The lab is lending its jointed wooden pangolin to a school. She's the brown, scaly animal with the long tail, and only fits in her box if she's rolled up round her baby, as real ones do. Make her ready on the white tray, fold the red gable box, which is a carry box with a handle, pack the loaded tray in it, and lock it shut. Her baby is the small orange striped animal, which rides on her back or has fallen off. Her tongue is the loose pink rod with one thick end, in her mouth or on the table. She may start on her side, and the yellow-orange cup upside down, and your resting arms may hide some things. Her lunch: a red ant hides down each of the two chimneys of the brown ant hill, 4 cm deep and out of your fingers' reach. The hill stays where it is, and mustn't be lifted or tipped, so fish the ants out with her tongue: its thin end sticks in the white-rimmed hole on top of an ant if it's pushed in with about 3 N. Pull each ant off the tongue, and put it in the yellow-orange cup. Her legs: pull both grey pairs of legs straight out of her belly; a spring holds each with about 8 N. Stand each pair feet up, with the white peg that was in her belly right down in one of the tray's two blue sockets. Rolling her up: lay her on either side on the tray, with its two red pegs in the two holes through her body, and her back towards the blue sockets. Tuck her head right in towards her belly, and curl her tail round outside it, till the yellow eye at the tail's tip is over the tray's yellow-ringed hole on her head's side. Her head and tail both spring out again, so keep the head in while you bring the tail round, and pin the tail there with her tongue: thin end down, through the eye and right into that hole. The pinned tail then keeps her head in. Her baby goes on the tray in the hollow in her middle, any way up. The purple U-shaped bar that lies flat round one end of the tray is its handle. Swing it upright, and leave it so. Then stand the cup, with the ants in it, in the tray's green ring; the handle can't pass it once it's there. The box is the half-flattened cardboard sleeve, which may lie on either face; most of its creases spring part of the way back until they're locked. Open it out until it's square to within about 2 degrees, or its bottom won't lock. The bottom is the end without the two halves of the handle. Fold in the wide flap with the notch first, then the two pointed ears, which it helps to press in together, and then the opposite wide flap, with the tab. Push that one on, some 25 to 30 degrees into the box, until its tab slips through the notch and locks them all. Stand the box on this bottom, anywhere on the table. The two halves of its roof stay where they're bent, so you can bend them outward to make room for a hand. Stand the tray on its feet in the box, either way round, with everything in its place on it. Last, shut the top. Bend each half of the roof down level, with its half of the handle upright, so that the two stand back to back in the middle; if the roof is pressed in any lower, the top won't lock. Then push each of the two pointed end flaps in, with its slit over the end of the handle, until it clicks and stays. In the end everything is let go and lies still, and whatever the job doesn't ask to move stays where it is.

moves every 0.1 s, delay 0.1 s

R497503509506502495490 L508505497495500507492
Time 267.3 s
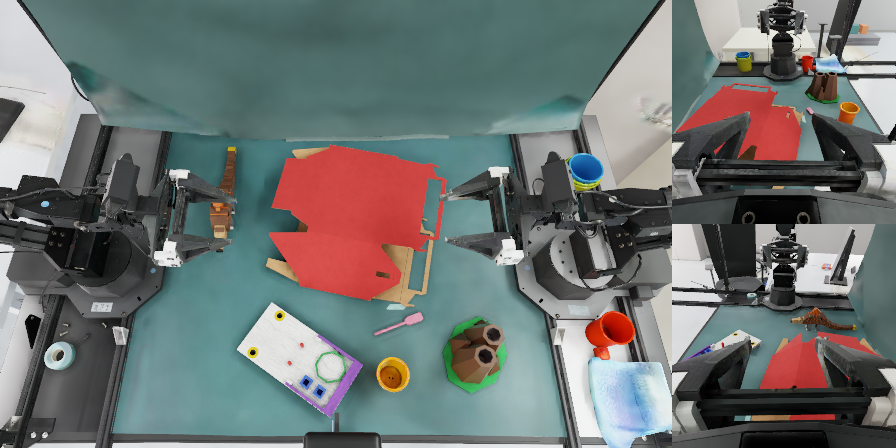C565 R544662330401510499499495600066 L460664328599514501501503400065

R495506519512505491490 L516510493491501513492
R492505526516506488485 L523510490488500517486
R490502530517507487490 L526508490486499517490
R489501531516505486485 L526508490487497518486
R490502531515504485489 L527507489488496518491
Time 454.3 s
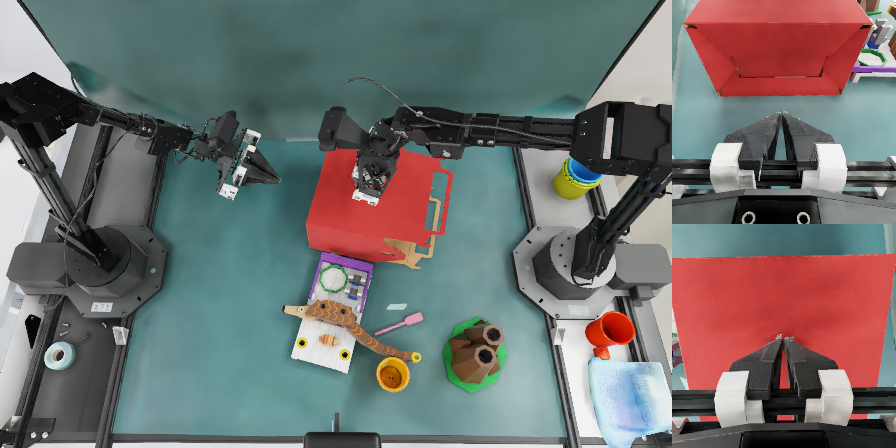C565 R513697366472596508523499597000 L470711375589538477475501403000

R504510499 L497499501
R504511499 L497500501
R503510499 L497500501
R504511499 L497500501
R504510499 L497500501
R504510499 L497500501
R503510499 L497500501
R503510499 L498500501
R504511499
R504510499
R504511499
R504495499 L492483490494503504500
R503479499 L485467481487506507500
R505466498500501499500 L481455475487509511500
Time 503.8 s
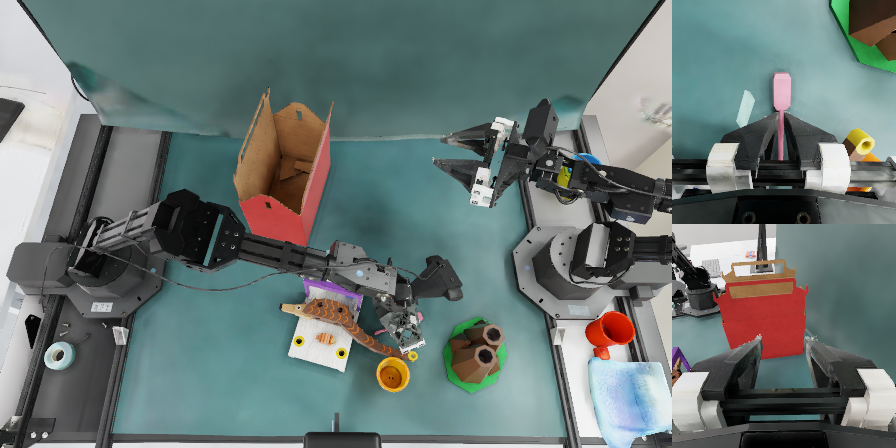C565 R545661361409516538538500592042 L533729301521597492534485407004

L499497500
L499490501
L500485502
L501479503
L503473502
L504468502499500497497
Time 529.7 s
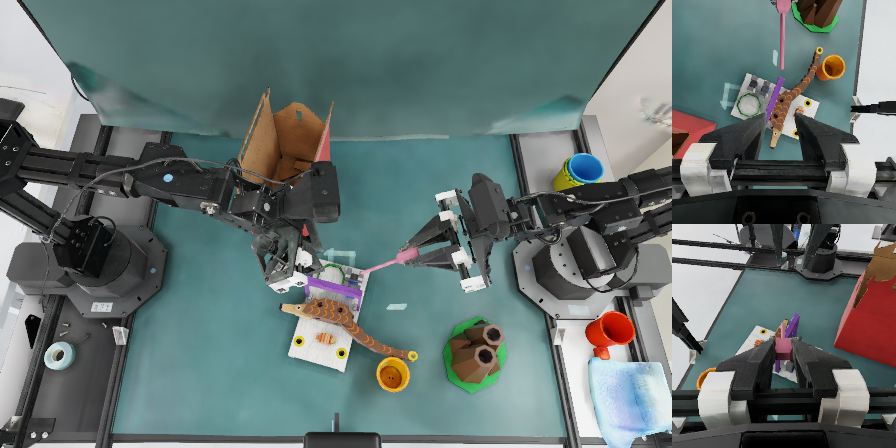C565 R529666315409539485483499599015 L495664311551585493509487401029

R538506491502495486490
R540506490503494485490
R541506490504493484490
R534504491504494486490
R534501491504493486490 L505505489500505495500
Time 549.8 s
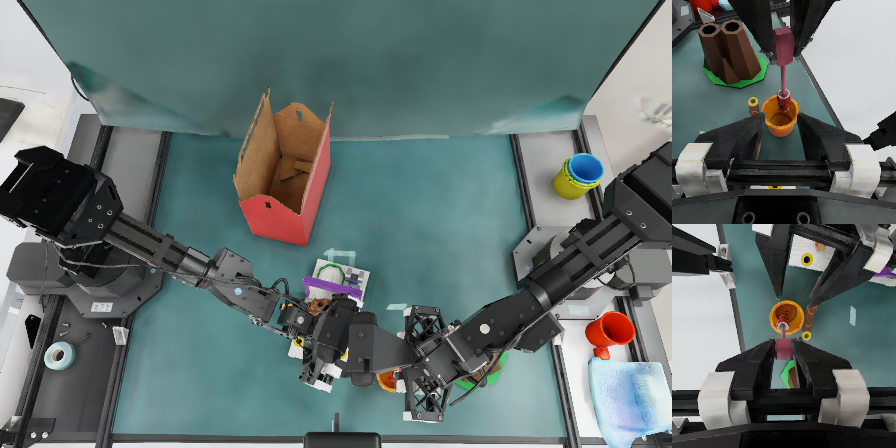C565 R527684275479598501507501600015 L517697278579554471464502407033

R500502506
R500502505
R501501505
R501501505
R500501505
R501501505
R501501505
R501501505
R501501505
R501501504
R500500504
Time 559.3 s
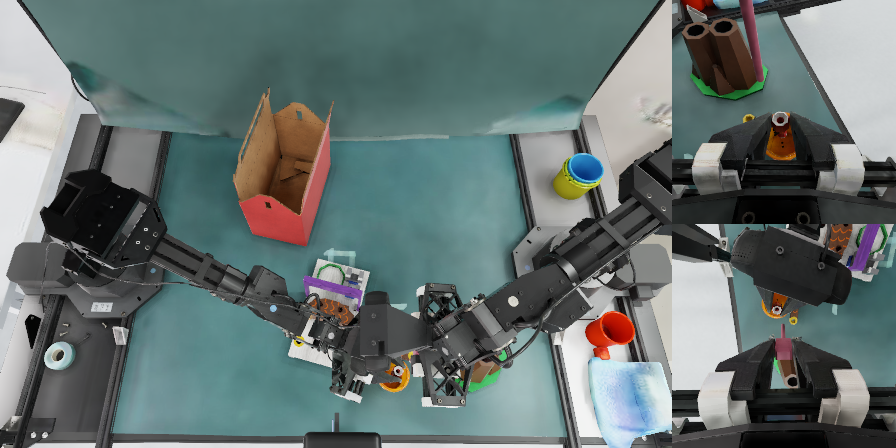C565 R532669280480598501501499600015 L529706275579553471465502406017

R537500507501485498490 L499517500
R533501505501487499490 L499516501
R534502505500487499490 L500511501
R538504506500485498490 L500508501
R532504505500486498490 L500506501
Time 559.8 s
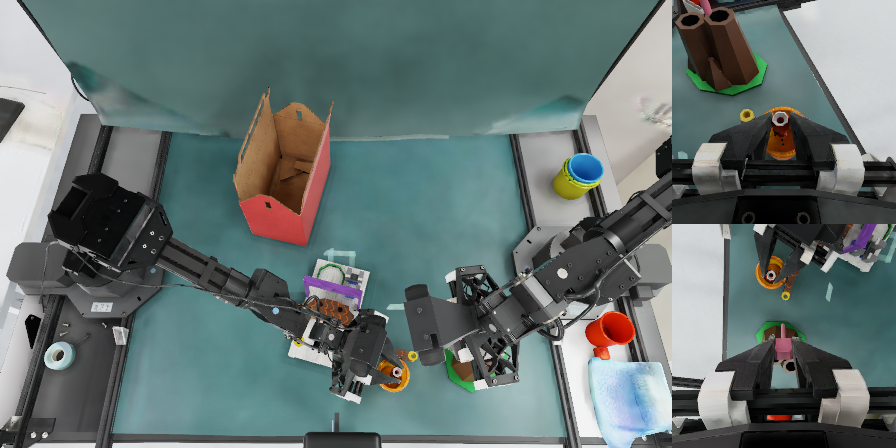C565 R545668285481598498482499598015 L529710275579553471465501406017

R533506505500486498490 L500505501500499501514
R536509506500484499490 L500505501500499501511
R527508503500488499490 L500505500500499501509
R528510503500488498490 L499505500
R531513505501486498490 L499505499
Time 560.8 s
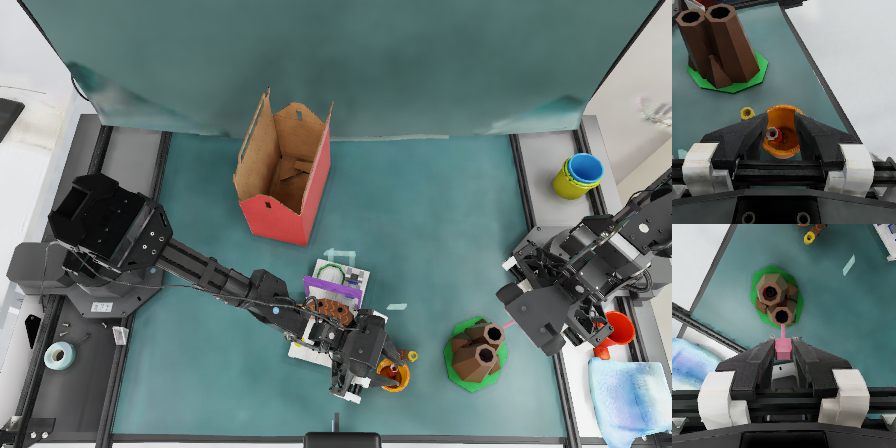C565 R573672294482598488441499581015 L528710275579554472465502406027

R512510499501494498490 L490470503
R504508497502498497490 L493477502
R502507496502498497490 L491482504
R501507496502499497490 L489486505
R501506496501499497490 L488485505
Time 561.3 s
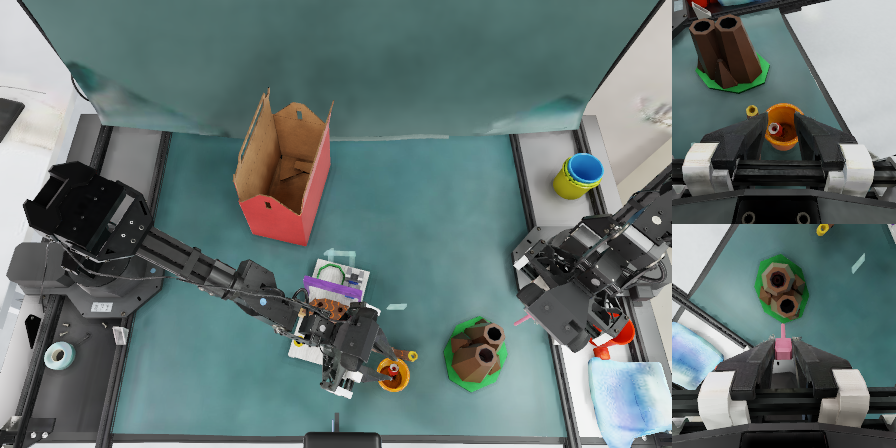C565 R577674295481597486436499577015 L524703277579554472465502406027

R501506496501499497490 L492488503
R501506497502499497490 L493491502500500499507
R501507497502499497490 L493492502500500499507
R501507497502499497490 L493492503
R501507497502499496490 L493491503
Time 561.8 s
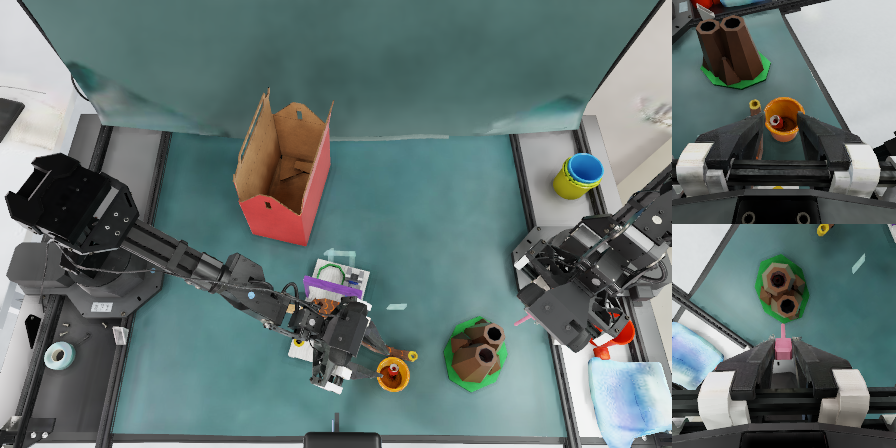C565 R577674295481597486436499577015 L521701278579554472465502406033

R501507497502499497490 L492491502
R501507497502499497490 L493492503
R500507496502499497490 L495494502
R501507496502499497490 L498495501
R501506496501499497490 L499496500
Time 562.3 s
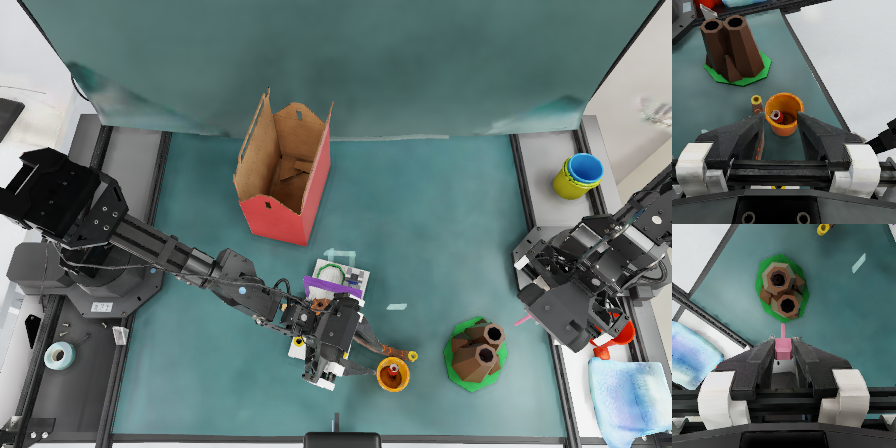C565 R577674295482597486436499577015 L518699279579554472465502406033

R501507496502499497490 L500497500
R500506496502499497490 L500497500
R500506496502499497490 L500497500
R501507496502499497490 L500496500
R501507496502499497490 L500496500
R501507496502499497490 L500496500
R500506496502499497490 L500497500
R501507497502499497490 L500497500
R501506497501499497490 L500498500
R500505497501499497490
R500505498501499497490
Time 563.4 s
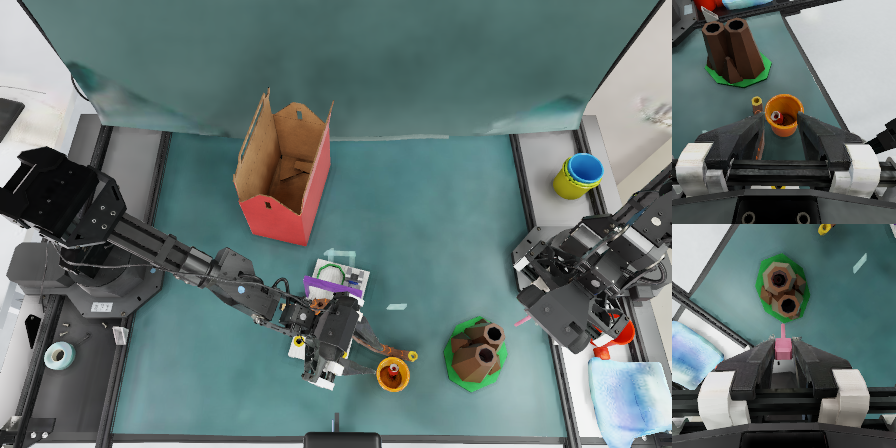C565 R577674295482597486435499576015 L518698279580554472465502406033

R500505498
R500505498
R499505498
R499505498
R499505498
R499505498
R499505498
R500506498502500498490
R499505498
R499505498
R500505498502500497490
R500505498502500497490
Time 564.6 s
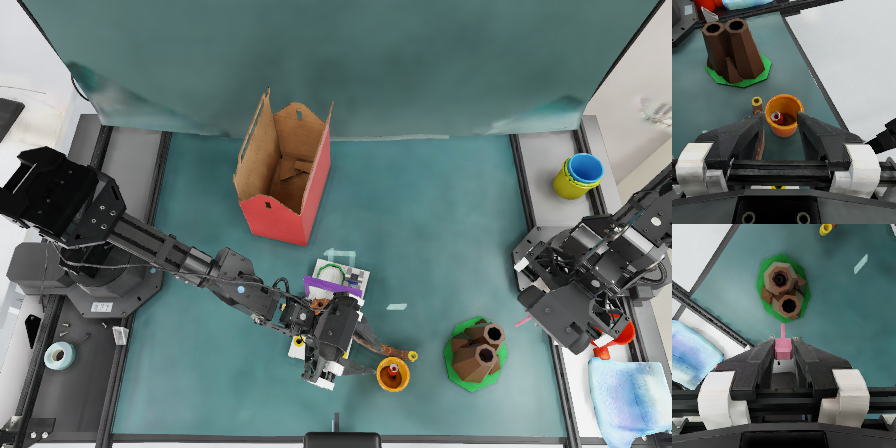C565 R578674294482597486435499576015 L518698279580554472465502406033

R491502490501500498490
R482500482500499499490
R475496476
R475494475
R482495481500499500490
R484500483
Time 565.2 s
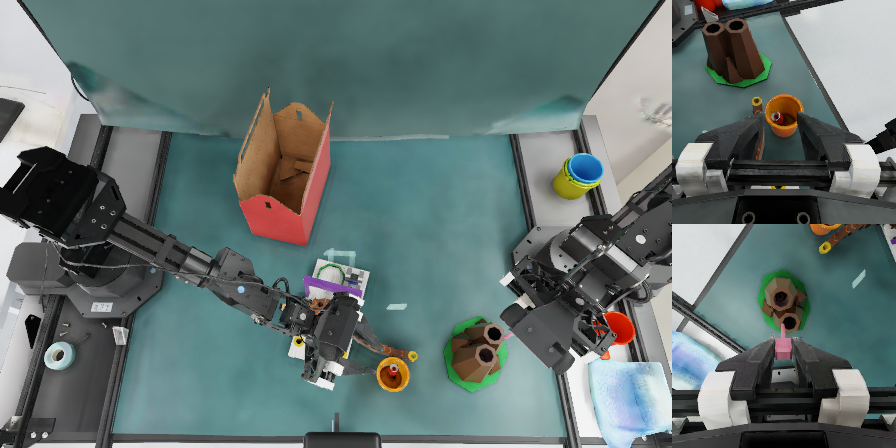C565 R571673288483598487435499576015 L518698279580554472465502406033

R486504484499499501490
R488504486
R492507490
R495509493
R497511494
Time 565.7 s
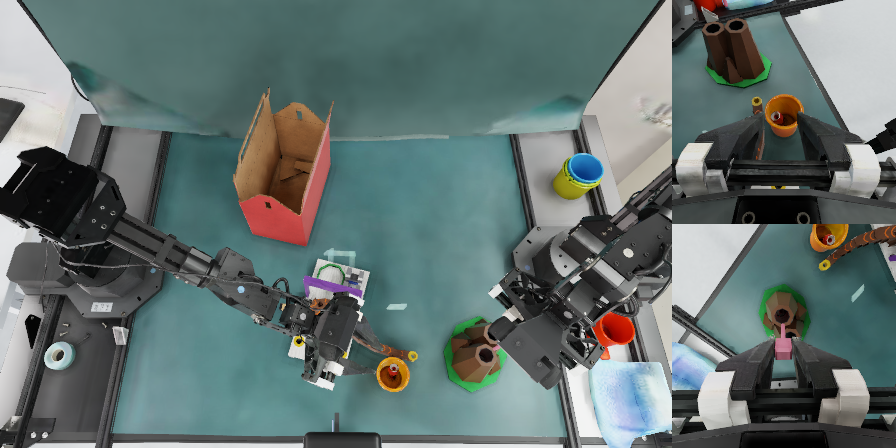C565 R567674284481597485434499575015 L518698279580554472465502406033

R499510496
R500512497502499498490
R500513497502499498490
R500514497
R501514497
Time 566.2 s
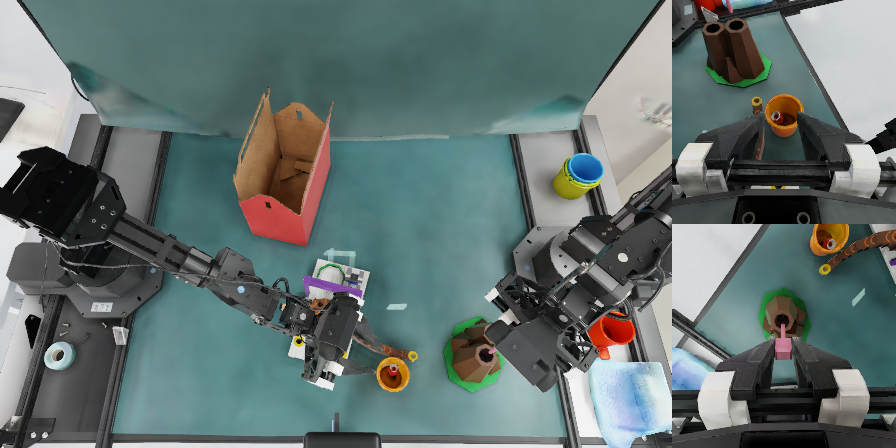C565 R566677284480597484434499575015 L518698279580554472465502406033

R501511497
R501508498
R501506498
R501506498
R501506498
R501506498
R500506498
R500505498
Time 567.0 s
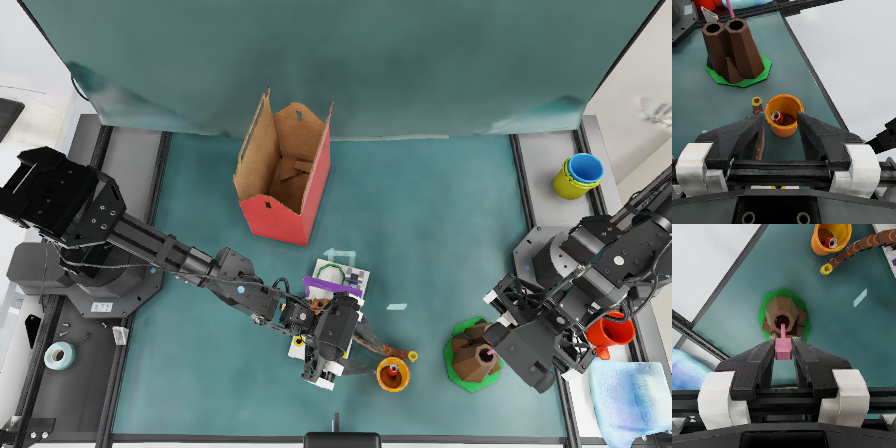C565 R566678284480597485434498575015 L518698279580554472465502406033

R501505498
R501504498
R501503498
R501503498
R501504498
R501503498
R501504498
R501504498
R501504498
R500504499
R501504499
R500502499
R500503499
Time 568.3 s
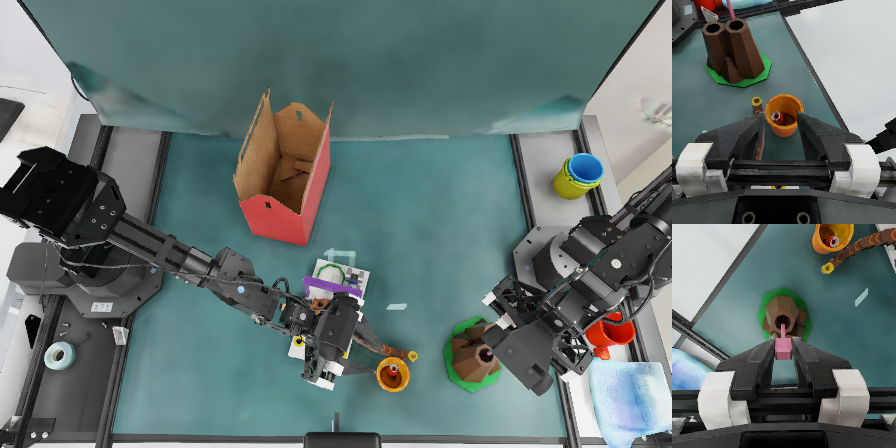C565 R566679283481597485434498575015 L518698279580554472465502406033

R501503499
R501502499
R501502499
R501502499
R501502499
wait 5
R500504499
R500510499
R500513499
R500514499
R500514499
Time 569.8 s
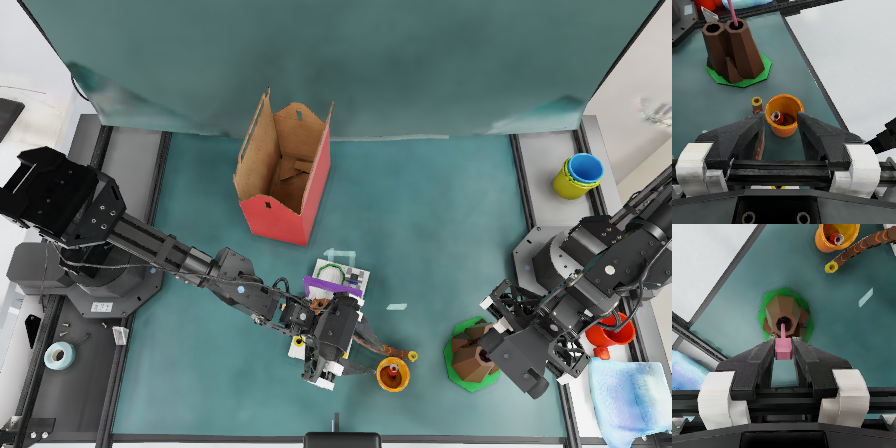C565 R566683283482597486434499575015 L518698279580554472465502406033

R500514500
R500514500
R500515500
R500513500
R500511500
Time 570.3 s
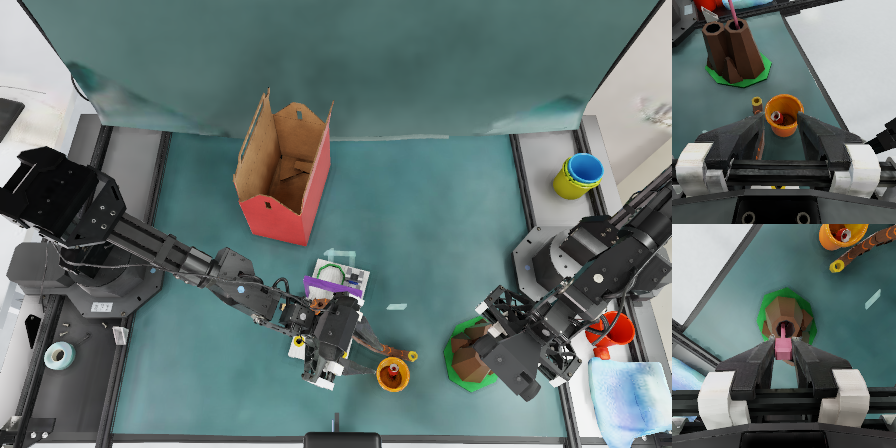C565 R566689283482597486434499575015 L518698279580554472465502406033

R500509500
R501508500
R501507501
R500507501
R500507501
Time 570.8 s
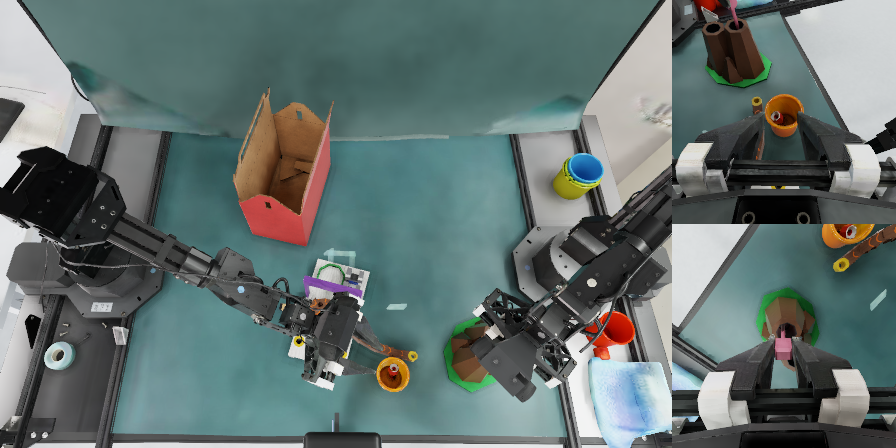C565 R566693283482597485434499575015 L518698279580554472465502406033

R500508501
R500508501
R501508501
R501507501
R503508502
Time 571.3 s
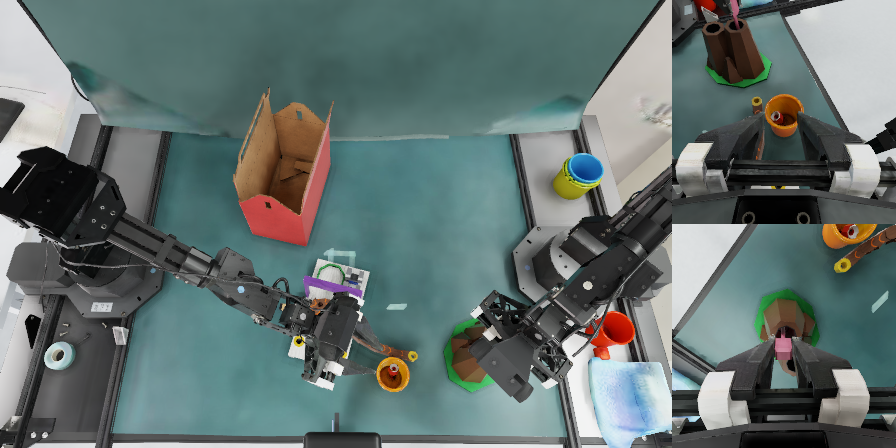C565 R566695283481597485433498574015 L518698279580554472465502406033

R503509502
R503511502
R503510502
R504509503
R504509504502501497490
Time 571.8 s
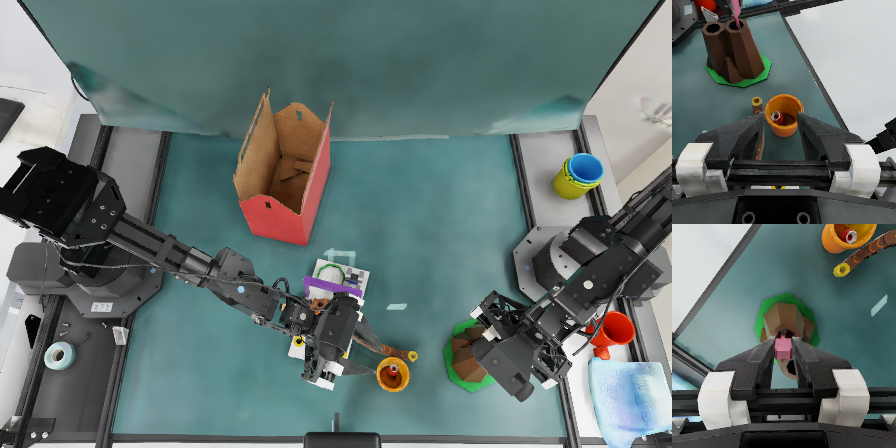C565 R565695282479596484433498574015 L518698279580554472465502406033

R505510504502501497490
R505510504502500497490
R505510504502500497490
R505510504502500497490
R505510504502500497490
R505510504502500497490
R505510504502500497490
R505509504502500497490
R505509504502500497490
R505510504502500497490
R505509504502500497490
R505510504502500497490
R505510504502500497490
R504507504502500497490
R503503504502500497490
R503500504502500497490
R502498504502501497490
R500495503502501497490
R499493502
R498489501
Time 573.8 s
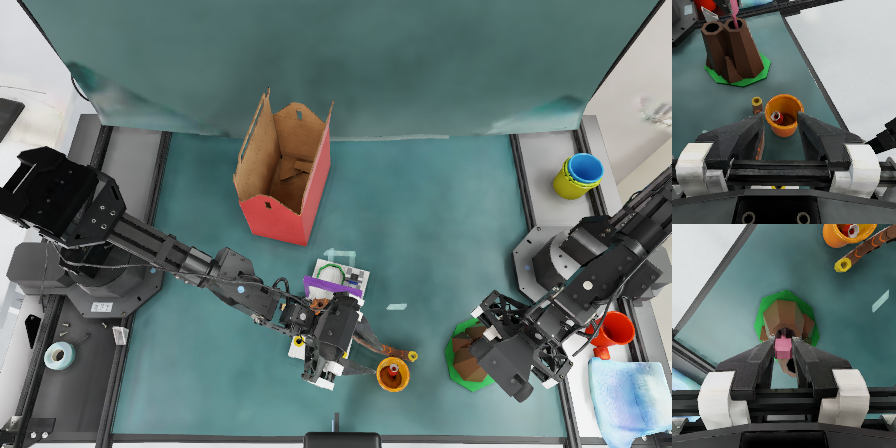C565 R566695283482597486433498575015 L518698279580554472465502406033

R496486500
R496485500
R496483500
R496481500
R496480500
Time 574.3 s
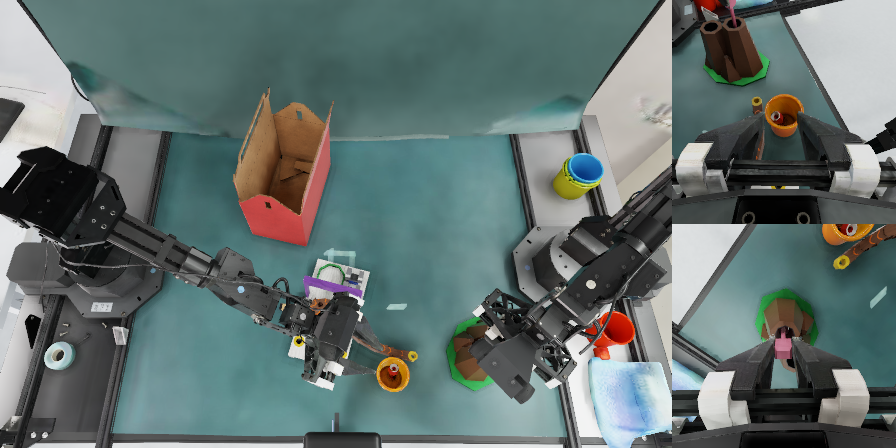C565 R566692283484598487434499575015 L518698279580554472465502406033

R496479500
R496478500498500502490
R497478500
R497478500
R497478500498500502490
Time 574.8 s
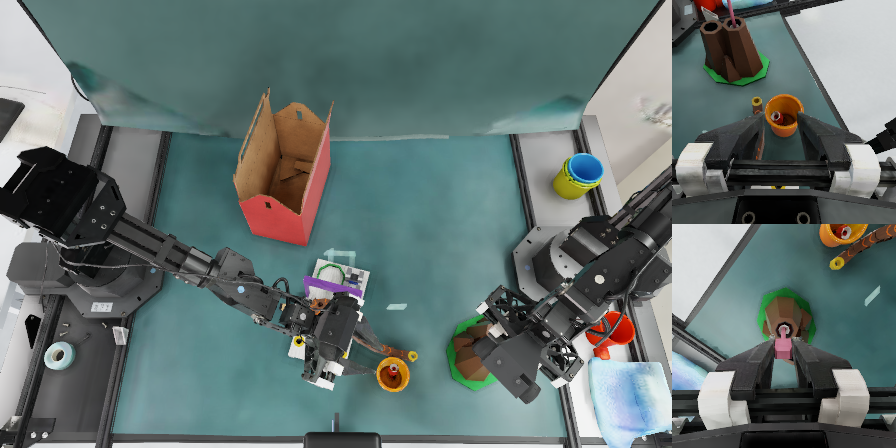C565 R566686283484598487433499575015 L518698279580554472465502406033

R497478501
R497472501
R497467501498500502490
R497463501498501502490
R497461501498501502490
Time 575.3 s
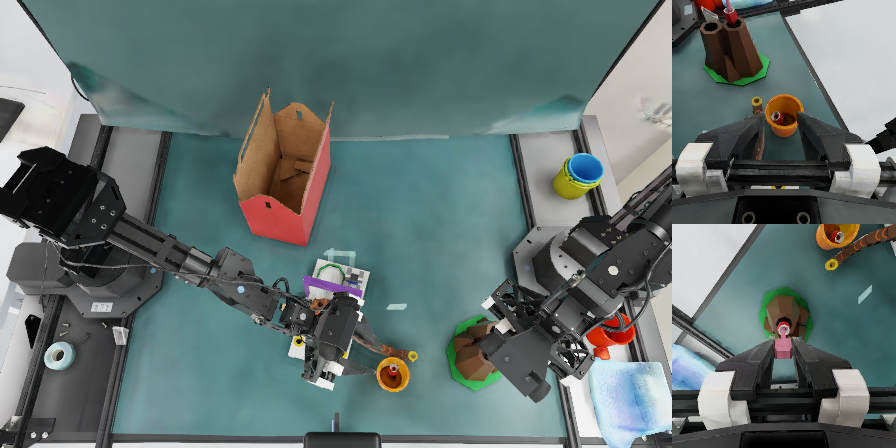C565 R566678283484598488433499575015 L518698279580554472465502406033

R497471501498500502490
R497481501498500502490
R498488501498501502490
R497490501498501503490
R497490501498500503490
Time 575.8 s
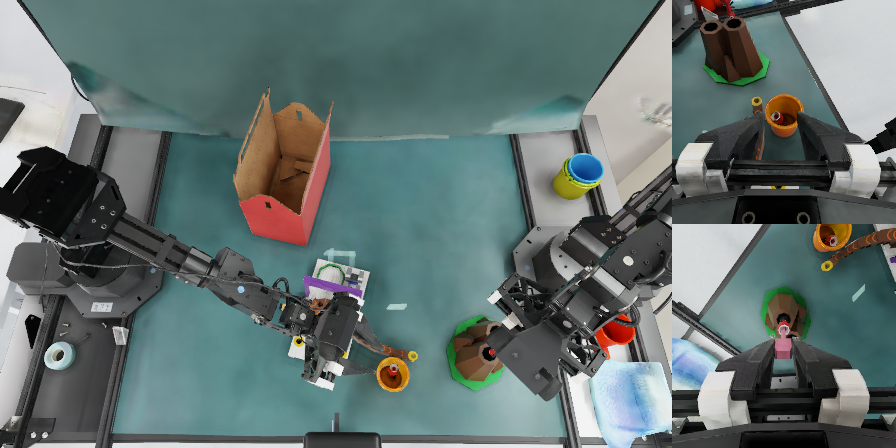C565 R566672283484598487433499575015 L518698279580554472465502406033

R497491501498501502490
R497491500
R497491500
R498492501
R497492501
R497492501
R497492501
R498492501
R498492501
R497493501
R498494501
R498494501
R498494501
R498494501
R498494501
R498495501
R498497500
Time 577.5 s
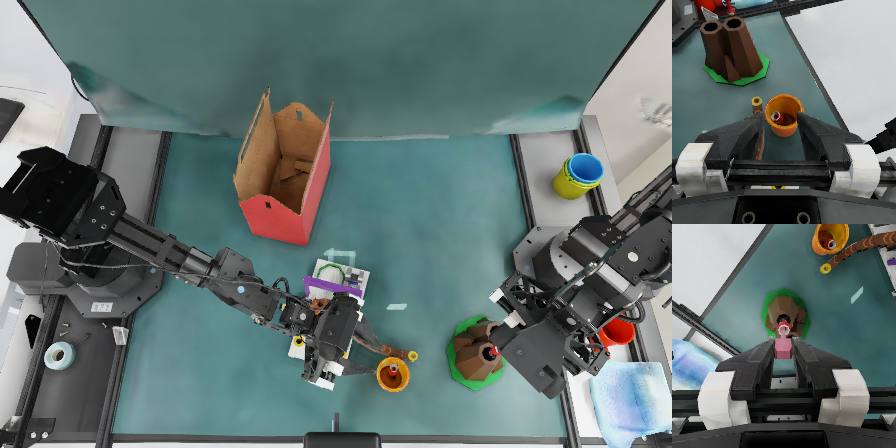C565 R566670283483598486433499575015 L518698279580554472465502406033

hold
hold
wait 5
R489500500500507500490
R478499499500515500490
R470501499501520501490
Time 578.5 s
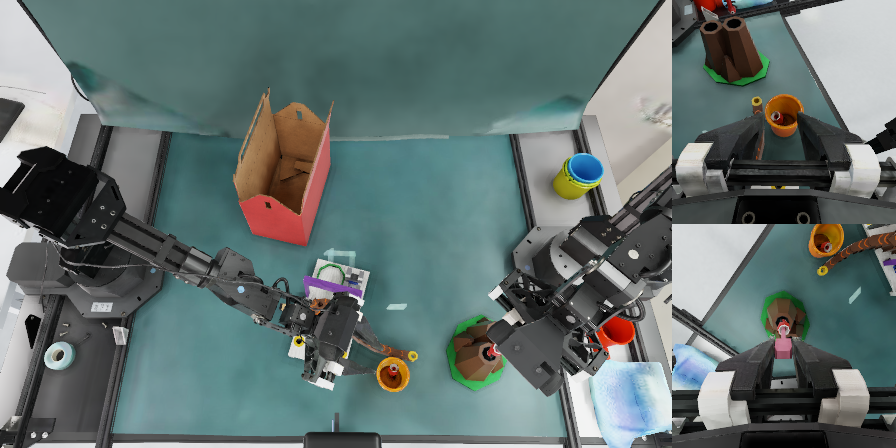C565 R564669283481597486438499578015 L518698279580554472465502406033

R467502498501520501490
R466502497500520501490
R465502497500520501490
R465504496500520501490
R465505495500520502490
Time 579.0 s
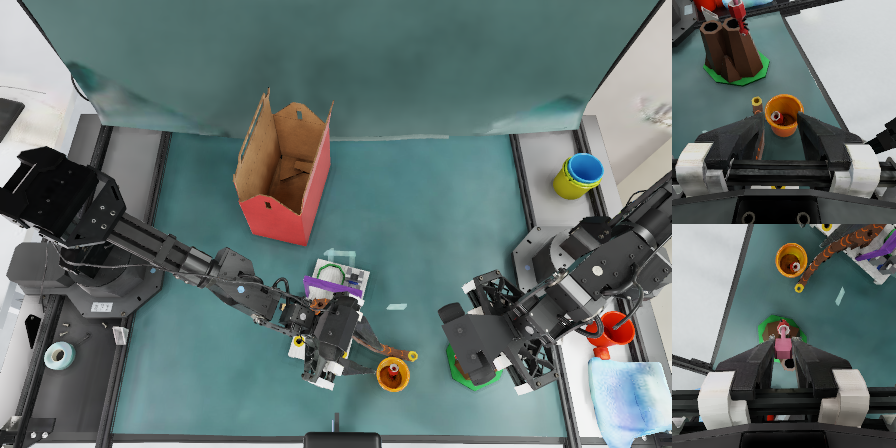C565 R550669281477597492466499594015 L518698279580554472465502406033

R464507494500520502490
R464509494501520502490
R464512494501520502490
R466514493501520502490
R478509495500513502490
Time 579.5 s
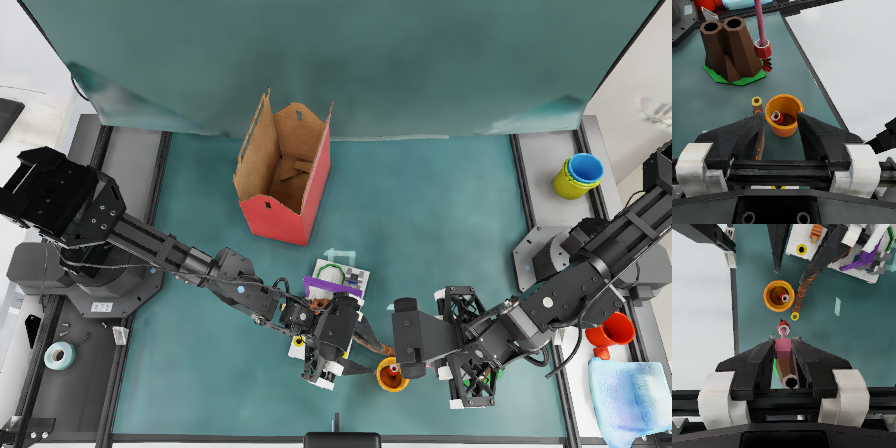C565 R536673278473596500498499600015 L518698279580554472465502406033

R485510498501506501490
R487513499
R490510500
R493510500
R495511500
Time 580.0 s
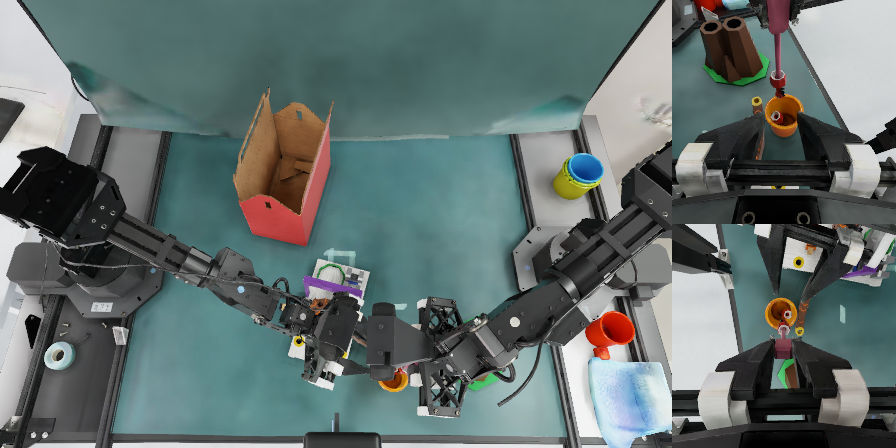C565 R529678277473596503507499600015 L518698279580554472465502406033

R496512501
R498511502
R500511503
R501512503
R501513503
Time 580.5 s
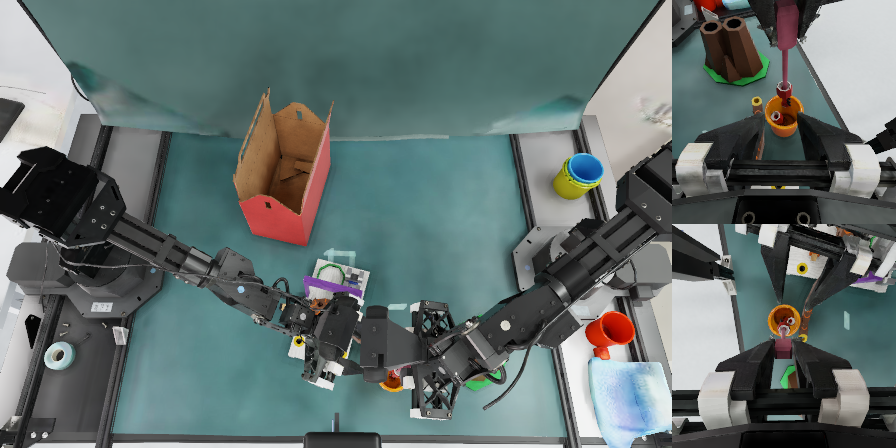C565 R527680276471596502507500600015 L518698279580554472465502406033

R500514503
R501514503
R502510503
R502507504
R503506503
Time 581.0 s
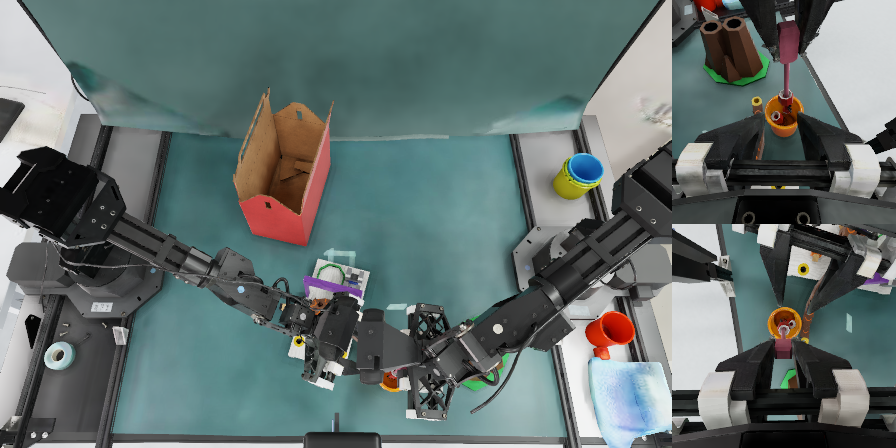C565 R526683276471596502507500600015 L518698279580554472465502406033

R503505503
R503505503
R503505503
R503505503
R503505503
R503505503
R503505503
R503505503
R503505503
R503505503
R503504502
R501503502
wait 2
